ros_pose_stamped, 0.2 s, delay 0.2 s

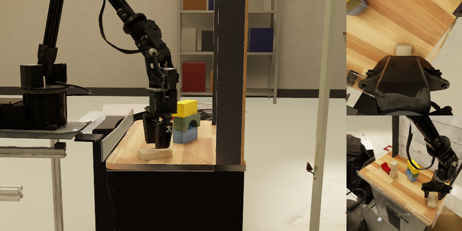R 255 -130 35, -2 0 -100, 51 -86 -1, 40. Camera 339 -957 242, -6 98 -19, 100 6 0
pose: {position: {x: 0.2554, y: -0.1298, z: 0.0346}, orientation: {x: -0.965, y: -0.264, z: 0.008, w: 0.004}}
gripper: {position: 0.0402}

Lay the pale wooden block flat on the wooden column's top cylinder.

pose: {position: {x: 0.2549, y: -0.1304, z: 0.0201}, orientation: {x: -0.964, y: -0.266, z: 0.007, w: 0.005}}
gripper: {position: 0.0399}
